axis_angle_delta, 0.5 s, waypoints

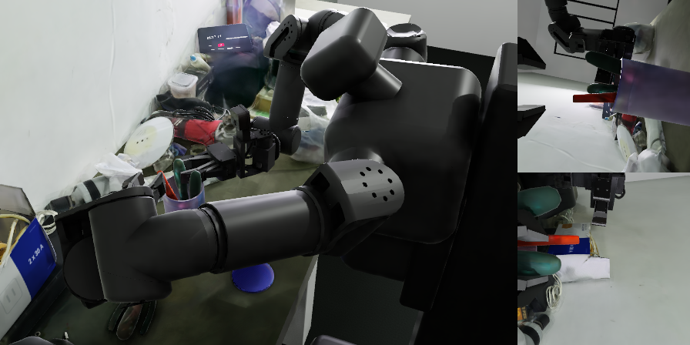R 418 -45 177, 64 76 8, 77 -64 -10, 39. L 418 82 254, 10 -99 -11, 97 12 -19, 40. Camera -90 791 996, 28 -71 -65, -93 -36 0

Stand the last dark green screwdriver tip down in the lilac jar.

right position: -2.7 -3.3 5.2; rotation: -0.51 -0.81 -0.31 0.3; gripper: 4.1
left position: 0.0 0.0 0.0; rotation: 0.54 0.48 0.69 0.1; gripper: 4.0
